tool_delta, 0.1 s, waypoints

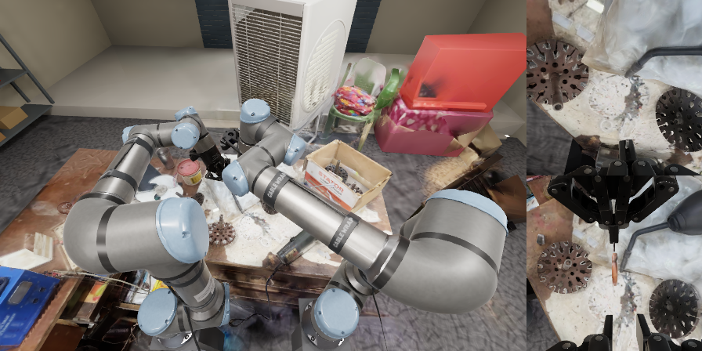R -71 628 534, -15 98 10, 59 0 81, 23. L -160 718 586, 37 89 -27, 59 0 81, 2. Camera 955, -1 76 65, 100 1 0

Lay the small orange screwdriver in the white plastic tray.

R499501497500501500499 L557504475501498500498
